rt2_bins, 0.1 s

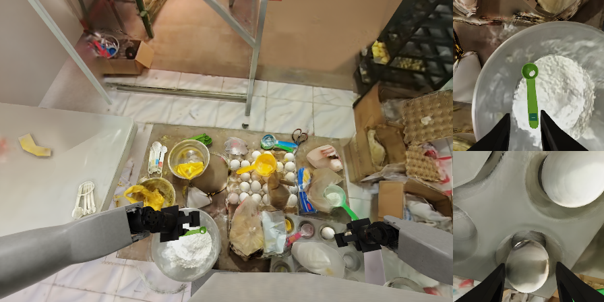R 236 -407 55, 2 0 -100, 98 17 2, 47. L 263 206 155, 4 -40 -91, -99 -10 0, 28. Base. Head 0 64. Camera 161 62 952, 43 0 -90, 0 -100 0

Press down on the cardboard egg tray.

0 128 128 128 128 128 128 118 128 128 128 128 128 128 175 128 128 128 128 128
